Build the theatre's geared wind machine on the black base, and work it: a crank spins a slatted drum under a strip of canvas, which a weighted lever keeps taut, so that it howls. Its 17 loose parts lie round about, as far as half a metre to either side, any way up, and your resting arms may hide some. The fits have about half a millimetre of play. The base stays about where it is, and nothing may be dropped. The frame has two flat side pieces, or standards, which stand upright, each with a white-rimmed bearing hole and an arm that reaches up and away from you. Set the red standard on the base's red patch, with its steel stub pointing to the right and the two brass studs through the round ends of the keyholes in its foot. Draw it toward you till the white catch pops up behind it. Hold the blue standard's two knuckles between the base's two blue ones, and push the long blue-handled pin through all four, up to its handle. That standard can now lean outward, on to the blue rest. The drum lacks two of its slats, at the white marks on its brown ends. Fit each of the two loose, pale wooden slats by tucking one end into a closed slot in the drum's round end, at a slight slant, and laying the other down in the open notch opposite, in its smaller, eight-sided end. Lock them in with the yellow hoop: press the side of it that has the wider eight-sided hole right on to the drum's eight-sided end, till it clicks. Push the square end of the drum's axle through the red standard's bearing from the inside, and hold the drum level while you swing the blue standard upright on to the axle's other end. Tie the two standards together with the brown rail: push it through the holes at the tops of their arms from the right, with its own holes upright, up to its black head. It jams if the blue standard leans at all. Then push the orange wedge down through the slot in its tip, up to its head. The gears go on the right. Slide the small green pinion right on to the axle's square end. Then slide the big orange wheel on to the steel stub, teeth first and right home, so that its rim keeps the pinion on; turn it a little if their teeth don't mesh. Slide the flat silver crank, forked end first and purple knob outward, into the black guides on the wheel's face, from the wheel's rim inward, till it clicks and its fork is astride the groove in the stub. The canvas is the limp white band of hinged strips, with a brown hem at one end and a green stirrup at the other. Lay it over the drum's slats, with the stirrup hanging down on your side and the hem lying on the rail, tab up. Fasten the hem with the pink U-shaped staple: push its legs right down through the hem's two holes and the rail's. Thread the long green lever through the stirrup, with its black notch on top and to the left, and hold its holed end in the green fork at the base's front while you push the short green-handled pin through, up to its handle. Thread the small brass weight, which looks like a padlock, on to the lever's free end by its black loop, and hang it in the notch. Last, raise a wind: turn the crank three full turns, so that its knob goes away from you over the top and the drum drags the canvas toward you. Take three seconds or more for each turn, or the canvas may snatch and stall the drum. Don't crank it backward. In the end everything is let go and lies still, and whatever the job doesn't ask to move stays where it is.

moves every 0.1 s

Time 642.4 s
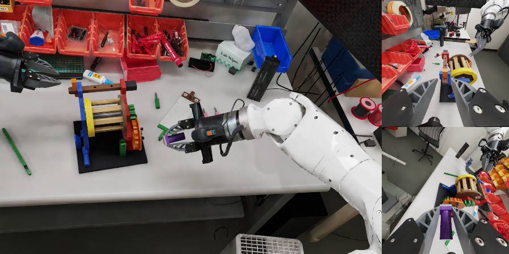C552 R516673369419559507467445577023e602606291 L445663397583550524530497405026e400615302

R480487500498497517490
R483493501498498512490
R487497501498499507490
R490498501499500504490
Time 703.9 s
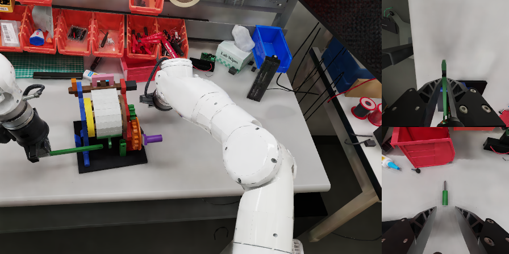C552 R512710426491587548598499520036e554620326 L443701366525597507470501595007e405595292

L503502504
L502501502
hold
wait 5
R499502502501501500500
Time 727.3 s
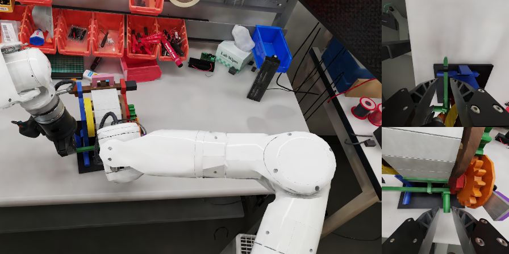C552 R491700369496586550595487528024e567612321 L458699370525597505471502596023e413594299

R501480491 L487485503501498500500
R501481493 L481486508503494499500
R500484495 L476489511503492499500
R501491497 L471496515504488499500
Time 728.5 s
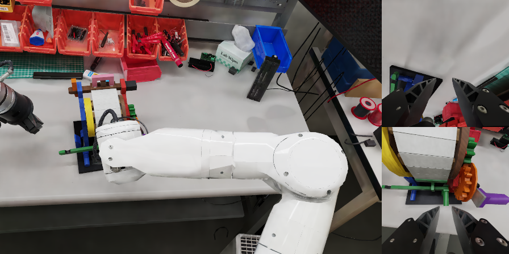C552 R491693366496586551595487528024e569609319 L428697389521590537426490566033e397601288

L470509515505482497505
L469509516506482497500e483520492
L469509516506482496505e484521492
L471508516506482496500
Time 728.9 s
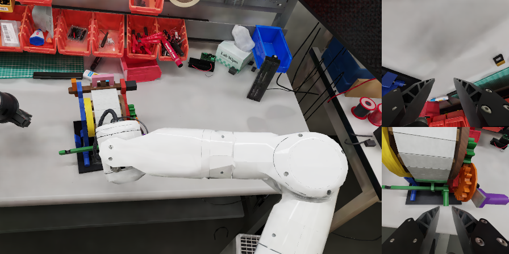C552 R491693366496586551595487528024e569609319 L416700396514586549411489544039e392608286

L470507517506481497500
L469507517506481497500
L469508517506482496500
L468508517506482496500
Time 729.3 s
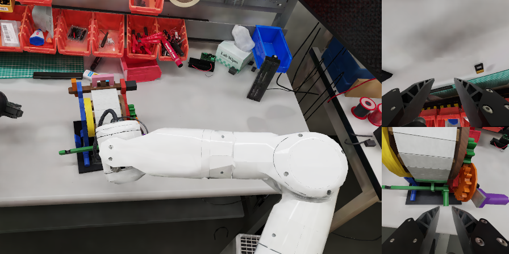C552 R491693366496586551595487528024e569609319 L403703403504580559402492517040e389613286

L468508516506482497500
L468507516506482497500
L468508516506482497500
L470507515505484498500
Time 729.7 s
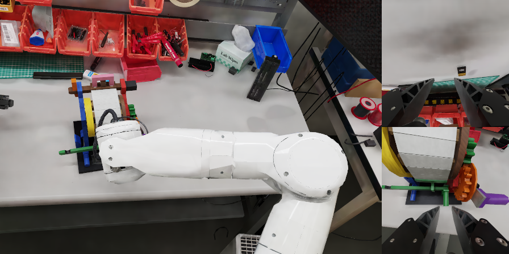C552 R491693366496586551595487528024e569609319 L390706410491575566400496491040e389617289

L481505510503490499500
L484503509502492499500
L484504509502492499500
L485503508502493499500
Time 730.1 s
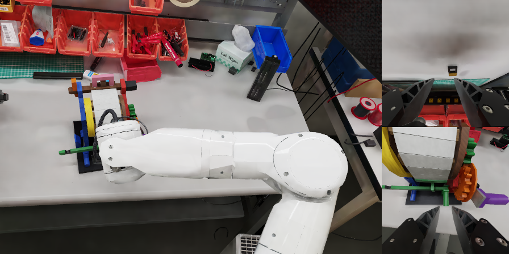C552 R491693366496586551595487528024e569609319 L384707414484573567402498479040e391619292

L488503506502495500500e500508504
L492501504e499506501
L494501502501498499500
L492501503501498499500
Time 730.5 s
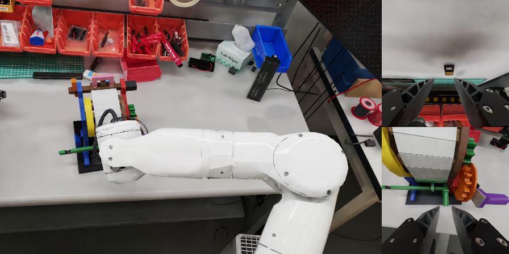C552 R491693366496586551595487528024e569609319 L381708416482572568403499475040e391621293

L492502503500497500500
L492502503500497500500
L494501504
L493502503501498500500
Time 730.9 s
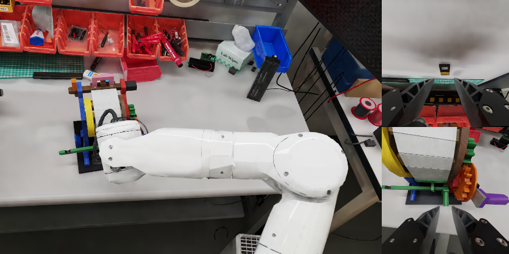C552 R491693366496586551595487528024e569609319 L378709417480571567404500472040e391622295

L497501501
hold
hold
hold
L499503502
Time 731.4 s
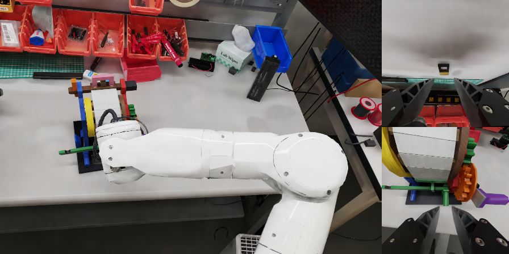C552 R491693366496586551595487528024e569609319 L377709418479571567404500471040e392622296

L499506505
L498509508499499501500
L498509509
L498506507
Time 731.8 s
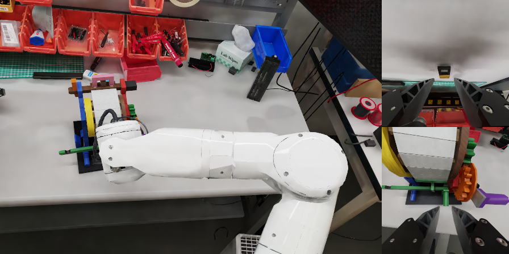C552 R491693366496586551595487528024e569609319 L377712421478571567405499470040e394624299

L497505505
L498504505
L499505506
L499503505
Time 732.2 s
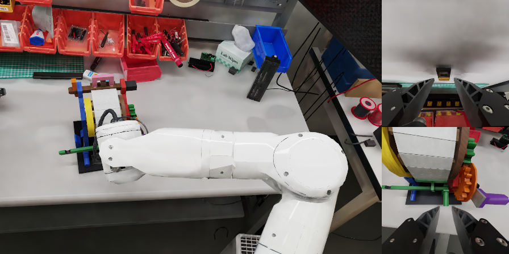C552 R491693366496586551595487528024e569609319 L376714423478571567405499470040e396625301

L498503504
L498504504
L499503503
hold
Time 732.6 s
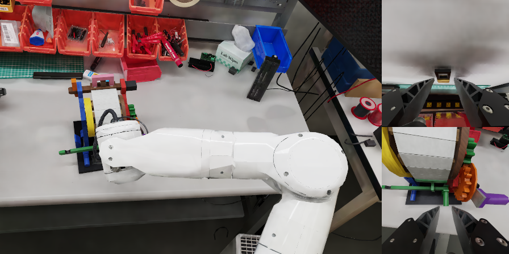C552 R491693366496586551595487528024e569609319 L376715424478571567405499470040e397626303

hold
hold
L500500500500500500461
L500500500500500500461
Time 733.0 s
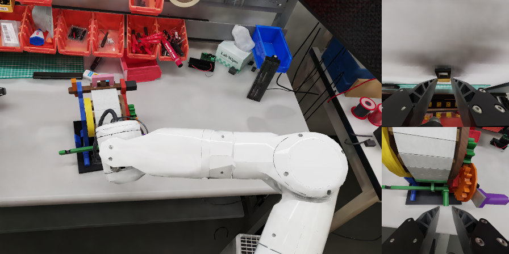C552 R491693366496586551595487528024e569609319 L376715424478571567405499470025e397626303

L500500500500500500475
L500501500500500500478
L500501500500500500478
L500500500500500500478
L500500499
L500500499
L500501500
L500501500
hold
L500496499
L500491499
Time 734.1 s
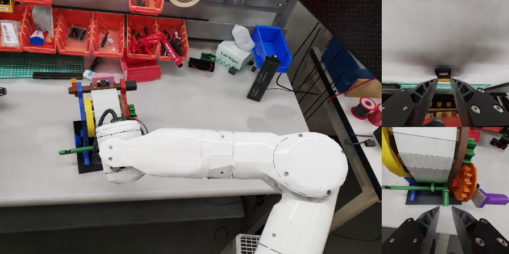C552 R491693366496586551595487528024e569609319 L376715424478571567405499470024e396626302

L503486496499499498490
L506485493498498497490
L512486490498495494490
L516487487497494492490
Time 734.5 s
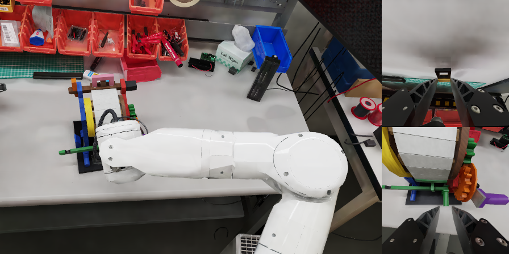C552 R491693366496586551595487528024e569609319 L379710420479575563406504465024e395622300

L520491484495492489490
L520494483494490488490
L521496483494490487490
L519497484494490486490
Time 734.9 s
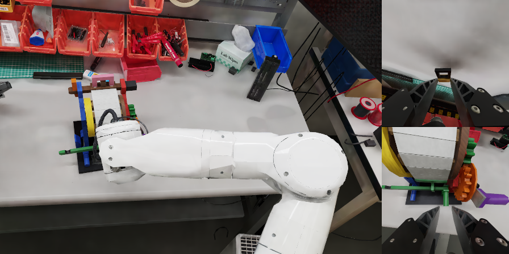C552 R491693366496586551595487528024e569609319 L387709412485584553414516451024e394620297

L518497485494490486490
L517496485494489487490
L516496485494489487490
L517497485493490487490
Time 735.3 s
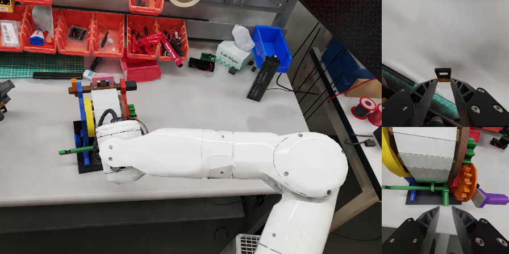C552 R491693366496586551595487528024e569609319 L395708405495591542427526436024e393619296

L516497485493489487490
L516496486494489487490
L517496486494489486490
L516497485494489486490
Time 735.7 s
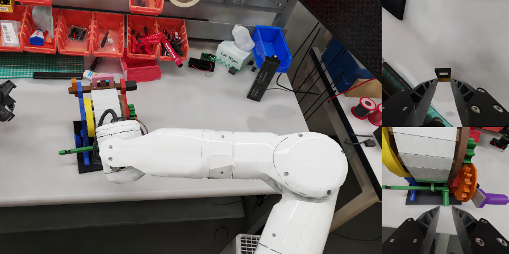C552 R491693366496586551595487528024e569609319 L403708398508594533444531423024e393620296

L516497485494489487490
L516498484494489487490
L518498484494489487490
L517499484493489487490
